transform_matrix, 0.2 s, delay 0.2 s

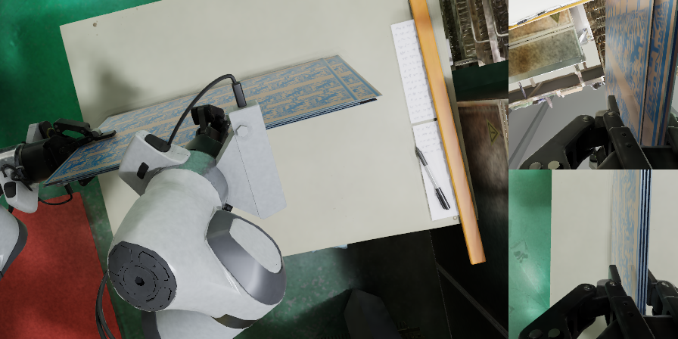R 530 354 1147, 38 0 -93, -79 -52 -32, 25. L 422 569 988, 56 -83 1, 79 54 29, 27. Camera 580 282 1867, -13 2 -99, 33 -94 -6
right matrix: 0.481 -0.791 0.378 0.530 -0.854 -0.520 0.001 0.354 0.196 -0.323 -0.926 1.147; gripper: 0.025
left matrix: 0.248 0.792 0.558 0.422 0.158 0.536 -0.830 0.569 -0.956 0.294 0.008 0.988; gripper: 0.027

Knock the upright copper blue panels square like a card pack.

right matrix: 0.480 -0.799 0.364 0.523 -0.853 -0.521 -0.020 0.350 0.206 -0.301 -0.931 1.135
left matrix: 0.254 0.789 0.560 0.457 0.166 0.535 -0.829 0.523 -0.953 0.304 0.005 0.994
